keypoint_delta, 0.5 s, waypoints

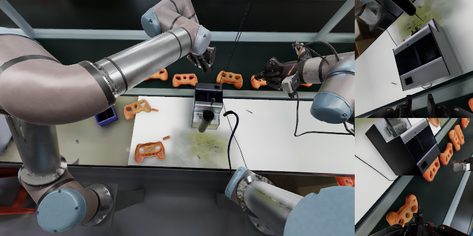R 322 528 414, -45 74 49, -50 -67 55, 2. L 122 556 476, 46 81 -37, -73 58 36, 26. Camera 757, -2 92 40, 100 2 0

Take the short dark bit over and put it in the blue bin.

R500500500498497502503502497 L648477463522479467502457452
